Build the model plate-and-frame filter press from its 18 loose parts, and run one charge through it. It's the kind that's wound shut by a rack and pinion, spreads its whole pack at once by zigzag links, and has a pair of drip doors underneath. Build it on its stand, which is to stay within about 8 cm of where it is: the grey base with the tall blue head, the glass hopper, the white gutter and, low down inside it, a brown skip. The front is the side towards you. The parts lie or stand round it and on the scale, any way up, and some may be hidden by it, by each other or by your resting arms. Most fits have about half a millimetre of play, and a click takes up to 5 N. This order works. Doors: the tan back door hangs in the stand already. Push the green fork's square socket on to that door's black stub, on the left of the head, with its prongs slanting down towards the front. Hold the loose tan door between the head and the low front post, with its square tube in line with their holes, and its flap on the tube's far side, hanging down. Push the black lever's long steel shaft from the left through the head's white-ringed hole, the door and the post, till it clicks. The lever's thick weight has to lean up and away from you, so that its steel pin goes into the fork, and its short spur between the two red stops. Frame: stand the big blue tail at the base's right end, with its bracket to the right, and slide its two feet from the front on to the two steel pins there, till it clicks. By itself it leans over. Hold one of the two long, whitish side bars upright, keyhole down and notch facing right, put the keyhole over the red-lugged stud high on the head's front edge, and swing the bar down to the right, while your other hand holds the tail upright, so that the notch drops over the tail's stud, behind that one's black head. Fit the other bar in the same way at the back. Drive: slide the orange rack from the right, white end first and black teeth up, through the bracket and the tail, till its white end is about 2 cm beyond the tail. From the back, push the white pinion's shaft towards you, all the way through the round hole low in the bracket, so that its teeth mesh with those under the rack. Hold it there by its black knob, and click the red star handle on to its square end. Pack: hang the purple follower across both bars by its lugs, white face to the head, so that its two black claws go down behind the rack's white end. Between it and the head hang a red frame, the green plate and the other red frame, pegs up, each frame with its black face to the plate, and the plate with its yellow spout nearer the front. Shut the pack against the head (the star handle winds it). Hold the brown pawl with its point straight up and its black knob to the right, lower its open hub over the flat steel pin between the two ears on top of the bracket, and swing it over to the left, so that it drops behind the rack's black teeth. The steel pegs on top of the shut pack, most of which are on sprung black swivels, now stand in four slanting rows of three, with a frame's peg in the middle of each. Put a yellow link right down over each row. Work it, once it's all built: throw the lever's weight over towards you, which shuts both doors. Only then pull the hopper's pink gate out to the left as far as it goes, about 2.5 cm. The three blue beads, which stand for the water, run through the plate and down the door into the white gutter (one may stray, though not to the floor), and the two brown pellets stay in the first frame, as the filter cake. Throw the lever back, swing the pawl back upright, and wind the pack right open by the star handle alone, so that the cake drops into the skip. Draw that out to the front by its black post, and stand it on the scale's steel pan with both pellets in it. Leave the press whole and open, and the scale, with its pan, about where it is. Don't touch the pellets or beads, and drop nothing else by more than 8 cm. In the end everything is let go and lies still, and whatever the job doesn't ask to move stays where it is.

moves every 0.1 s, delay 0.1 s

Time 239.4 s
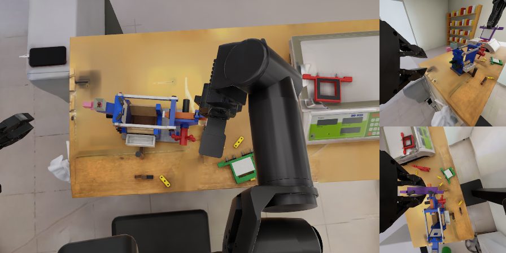C578 R516705303499600506402497520025e533624234 L390724303554557562462582457034e327690185

R470495503499498499490
R464494505499496499490e495504509
R478497503e509506506
R475499503499497501490
R469499505499497500490
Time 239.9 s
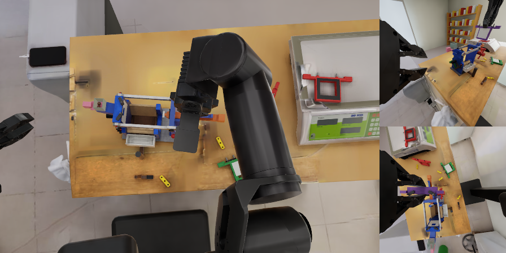C578 R503703305499600504401498516025e530625238 L390724303554557562462582457034e327690185

R463499507499496499490e490508515
R478500505e502508511
R475503506499497501490
R473505509498497500490
R472506509498496500490e492515521
